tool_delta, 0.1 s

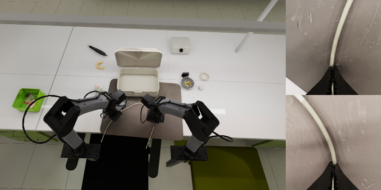R 93 955 331, -1 100 0, 98 1 -18, 4. L -162 954 351, -1 100 -1, 81 0 -59, 4. Camera 971, 2 88 47, 100 -2 0

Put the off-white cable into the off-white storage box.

R502497441501503511496 L501504438500504484496
